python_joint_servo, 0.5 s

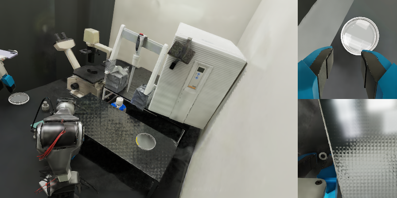R joints 44 74 -43 2 58 101, 148 -151 12, 1 -1 -100, 97 -26 1, 26. L joints 22 67 -64 3 69 132, 250 382 97, 27 13 -95, 39 -92 -1, 44. Camera -242 -525 782, 82 19 -54, 38 -88 27
right.servo_j([0.772, 1.283, -0.752, 0.039, 1.019, 1.767])
right.gripper.move(0.026)
left.servo_j([0.393, 1.172, -1.110, 0.057, 1.207, 2.312])
left.gripper.move(0.044)

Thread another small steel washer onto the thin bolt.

right.servo_j([0.776, 1.289, -0.737, 0.040, 0.992, 1.775])
right.gripper.move(0.016)
